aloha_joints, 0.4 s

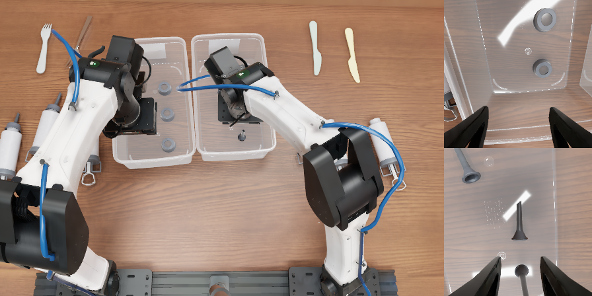R joints 33 121 93 -53 11 31, 389 -50 60, 23 -9 -97, -2 -100 9, 38. L joints -10 99 80 -67 3 -12, 322 181 131, 5 -7 -100, 2 -100 7, 56. Camera 22 35 892, 32 -4 -95, -1 -100 4
[-0.169, 1.734, 1.401, -1.176, 0.061, -0.205, 0.59, 0.571, 2.114, 1.619, -0.927, 0.199, 0.549, 0.40]

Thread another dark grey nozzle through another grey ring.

[-0.258, 1.830, 1.348, -1.071, 0.047, -0.345, 0.58, 0.571, 2.114, 1.619, -0.927, 0.199, 0.549, 0.40]
